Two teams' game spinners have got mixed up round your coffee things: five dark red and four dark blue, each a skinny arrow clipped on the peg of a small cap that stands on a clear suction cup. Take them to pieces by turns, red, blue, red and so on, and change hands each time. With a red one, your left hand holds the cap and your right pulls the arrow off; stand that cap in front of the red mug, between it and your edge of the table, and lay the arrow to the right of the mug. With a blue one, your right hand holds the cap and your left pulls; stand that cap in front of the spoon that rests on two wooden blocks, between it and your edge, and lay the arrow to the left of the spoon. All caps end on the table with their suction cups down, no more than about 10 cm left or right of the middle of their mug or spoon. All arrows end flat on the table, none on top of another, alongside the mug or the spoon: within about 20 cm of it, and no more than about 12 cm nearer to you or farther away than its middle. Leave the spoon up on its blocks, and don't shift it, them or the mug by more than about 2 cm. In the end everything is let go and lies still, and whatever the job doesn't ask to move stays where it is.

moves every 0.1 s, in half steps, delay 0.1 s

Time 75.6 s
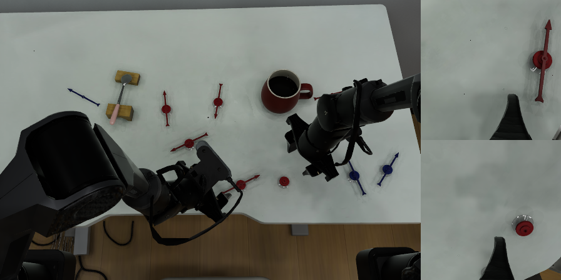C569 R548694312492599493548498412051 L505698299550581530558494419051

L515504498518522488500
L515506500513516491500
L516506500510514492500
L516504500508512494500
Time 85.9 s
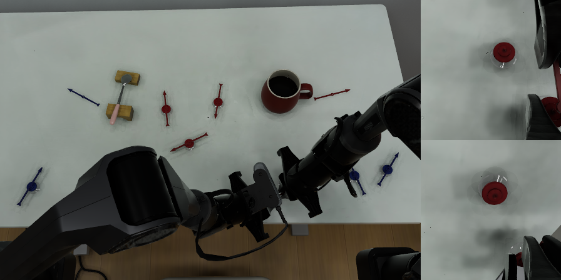C569 R541700297480598491538499408008 L532705292562574525537500407022

R573490538501500496493 L504524501
R571496544501502496493 L509512504
R570500549 L511506505
R567502559502502499493 L509502504501500496517
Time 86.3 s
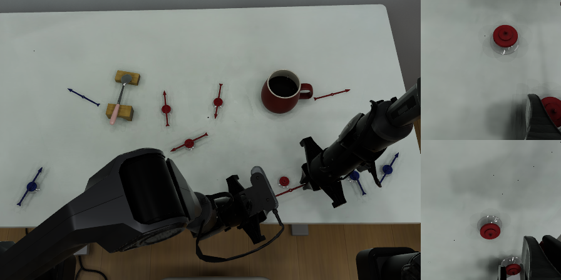C569 R553699302482598490537497407008 L531710291561575524537500407022

R566504563503502497493 L509500504501500496517
R567508561 L507498504501500496510
R567510559501502496493 L507496504
R570508558 L499474502
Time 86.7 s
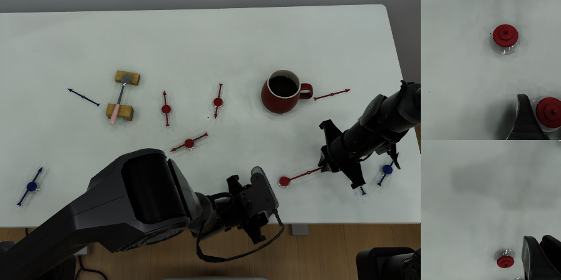C569 R565699313482598492535498406008 L531710292562575525536501407037

R570508558501504496493 L490450499
R567508559 L465444499499502502500
R567510561 L446446500497504510500
R558510569501502498493 L424468505495502519514
